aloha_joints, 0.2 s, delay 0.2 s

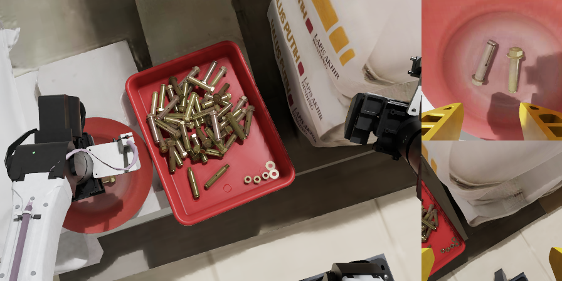R joints -17 68 96 -88 7 12, 214 -307 324, 46 -26 -85, -51 -86 -1, 94. L joints -13 98 71 -53 -1 78, 338 148 79, 18 -2 -98, -98 2 -18, 45. Camera 105 -10 954, 24 -7 -97, -30 -96 0
[-0.232, 1.705, 1.232, -0.918, -0.015, 1.367, 0.48, -0.305, 1.180, 1.679, -1.530, 0.118, 0.203, 1.00]

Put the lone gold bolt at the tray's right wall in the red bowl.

[-0.225, 1.604, 1.226, -0.912, -0.009, 1.372, 0.48, -0.305, 1.180, 1.679, -1.530, 0.118, 0.203, 1.00]
